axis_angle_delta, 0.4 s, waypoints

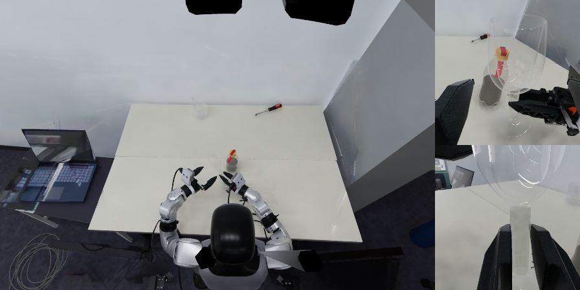R 349 38 120, 62 79 1, 78 -62 6, 13. L 317 98 193, 71 -70 -5, -66 -69 29, 81. Camera -129 32 1043, 57 3 -82, 3 -100 -2

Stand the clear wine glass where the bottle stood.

right position: 0.0 0.0 0.0; gripper: 0.0
left position: 4.2 -4.2 -0.6; rotation: 1.00 0.00 -0.02 1.9; gripper: 8.1
